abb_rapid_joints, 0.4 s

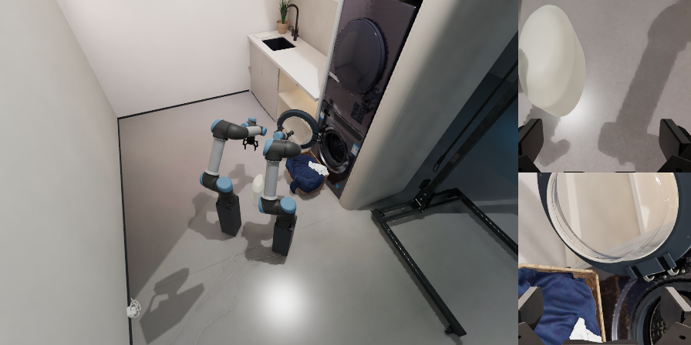R joints -168 -61 104 -184 -107 -44, 708 -27 658, 79 -12 -60, 41 -61 67, 85. L joints 174 -55 87 -98 -96 166, 580 300 499, -40 -7 -91, -17 99 0, 85. Camera -968 -424 2073, 62 25 -74, 38 -93 0
T_ROB_R: MoveAbsJ [-167.7,-61.4,104.1,-184.1,-106.7,-44.0], vmax, fine, tool0;
T_ROB_R: g_MoveTo 84.7;
T_ROB_L: MoveAbsJ [174.2,-55.2,86.7,-98.1,-96.1,165.7], vmax, fine, tool0;
T_ROB_L: g_MoveTo 84.9;

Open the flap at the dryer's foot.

T_ROB_R: MoveAbsJ [-180.1,-60.5,84.3,-174.8,-97.8,-60.9], vmax, fine, tool0;
T_ROB_R: g_MoveTo 84.9;
T_ROB_L: g_MoveTo 85.0;
